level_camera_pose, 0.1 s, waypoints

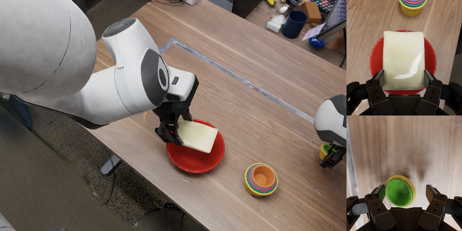R 448 745 320, -1 100 -4, -63 -3 -78, 70. L 33 666 353, 39 91 -17, -36 -1 -93, 63. Camera 782, 1 86 51, 100 -1 0
R612686330499600496437497422070 L508666338539591483464499407063

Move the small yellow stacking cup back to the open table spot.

R612684332500600499439499421070 L509666338539590483463498407045
